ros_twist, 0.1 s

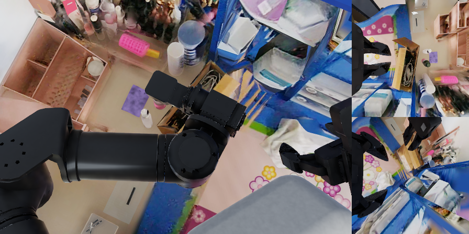R 260 -222 235, 53 10 -84, 16 -99 -2, 92. L 331 -54 182, 9 -6 -99, 72 -69 11, 19. Camera 160 71 1138, 22 -6 -97, -26 -97 0

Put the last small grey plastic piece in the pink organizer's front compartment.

right_twist: {linear: {x: 0.000, y: 0.000, z: 0.000}, angular: {x: 0.00, y: 0.00, z: 0.00}}
right_gripper: {position: 0.092}
left_twist: {linear: {x: -0.029, y: -0.076, z: -0.119}, angular: {x: 0.00, y: 0.00, z: 0.00}}
left_gripper: {position: 0.020}
